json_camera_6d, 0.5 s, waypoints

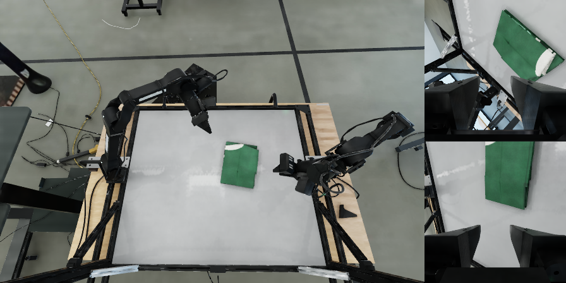R 246 112 734, -65 22 73, 75 37 56, 37. L -14 -47 801, 52 80 31, -7 -32 94, 37. Camera 915, -2 -42 -91
{"right": {"position": [0.246, 0.112, 0.734], "rotation": [0.145, -0.905, 0.399, 0.747, 0.365, 0.556], "gripper": 0.037}, "left": {"position": [-0.014, -0.047, 0.801], "rotation": [-0.854, 0.509, 0.110, -0.069, -0.320, 0.945], "gripper": 0.037}}

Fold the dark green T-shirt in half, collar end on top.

{"right": {"position": [0.246, 0.112, 0.734], "rotation": [0.145, -0.905, 0.400, 0.746, 0.366, 0.556], "gripper": 0.038}, "left": {"position": [-0.037, -0.057, 0.779], "rotation": [-0.854, 0.508, 0.116, -0.063, -0.321, 0.945], "gripper": 0.038}}
